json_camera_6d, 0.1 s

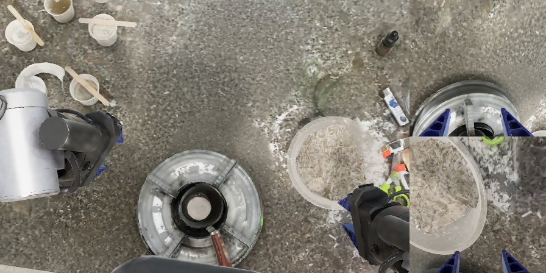R 240 132 938, -12 -9 99, 23 97 12, 39. L -154 26 894, 14 4 99, 54 -84 -4, 48. Camera 1048, 0 -25 -97
{"right": {"position": [0.240, 0.132, 0.938], "rotation": [0.966, -0.240, 0.099, 0.228, 0.966, 0.120], "gripper": 0.039}, "left": {"position": [-0.154, 0.026, 0.894], "rotation": [-0.829, -0.542, 0.140, 0.542, -0.839, -0.044], "gripper": 0.048}}

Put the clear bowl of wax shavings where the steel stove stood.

{"right": {"position": [0.278, 0.127, 0.945], "rotation": [0.927, -0.362, 0.100, 0.340, 0.922, 0.183], "gripper": 0.040}, "left": {"position": [-0.166, 0.014, 0.885], "rotation": [-0.833, -0.537, 0.134, 0.536, -0.843, -0.046], "gripper": 0.052}}
